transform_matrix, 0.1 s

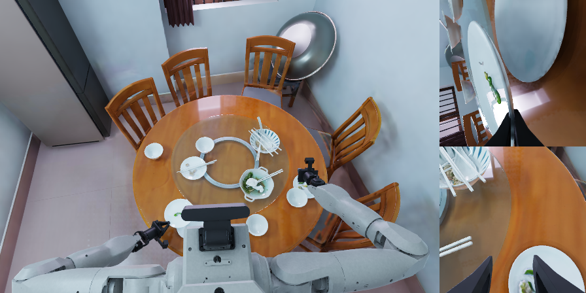R 574 -502 205, 78 -1 -62, -2 -100 -1, 39. L 354 257 72, 57 -68 -46, -29 36 -89, 3. Camera -82 3 1459, 56 -3 -83, -6 -100 0
right matrix: 0.621 -0.023 0.784 0.574 -0.022 -1.000 -0.011 -0.502 0.784 -0.011 -0.621 0.205; gripper: 0.039
left matrix: -0.768 -0.295 0.569 0.354 -0.640 0.359 -0.679 0.257 -0.004 -0.885 -0.465 0.072; gripper: 0.003

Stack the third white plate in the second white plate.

right matrix: 0.620 -0.021 0.784 0.574 -0.022 -1.000 -0.009 -0.502 0.784 -0.011 -0.620 0.205; gripper: 0.040
left matrix: -0.778 -0.285 0.560 0.341 -0.629 0.355 -0.692 0.238 -0.002 -0.891 -0.455 0.075; gripper: 0.000
